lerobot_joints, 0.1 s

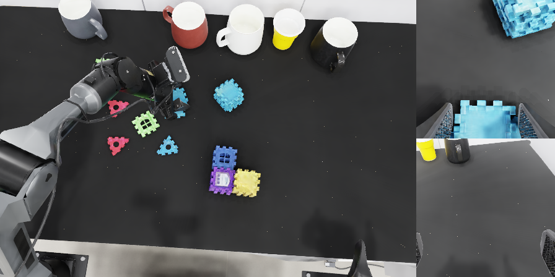R joints -4 -2 -30 -6 64 6, 97 -330 201, 89 -12 -44, -15 -99 -2, 100. L joints -21 120 -86 -33 41 68, 430 65 18, 21 -48 -85, -91 -41 1, 56. Camera 98 -28 798, 28 2 -96, 8 -100 0
{"right_j1.pos": -3.6, "right_j2.pos": -2.1, "right_j3.pos": -30.1, "right_j4.pos": -6.0, "right_j5.pos": 64.4, "right_j6.pos": 6.5, "right_grip.pos": 100, "left_j1.pos": -21.1, "left_j2.pos": 120.3, "left_j3.pos": -85.6, "left_j4.pos": -33.4, "left_j5.pos": 41.4, "left_j6.pos": 68.3, "left_grip.pos": 56}

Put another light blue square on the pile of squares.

{"right_j1.pos": -3.6, "right_j2.pos": -2.1, "right_j3.pos": -30.1, "right_j4.pos": -6.0, "right_j5.pos": 64.4, "right_j6.pos": 6.5, "right_grip.pos": 100, "left_j1.pos": -21.1, "left_j2.pos": 120.1, "left_j3.pos": -85.8, "left_j4.pos": -33.1, "left_j5.pos": 41.9, "left_j6.pos": 67.9, "left_grip.pos": 42}
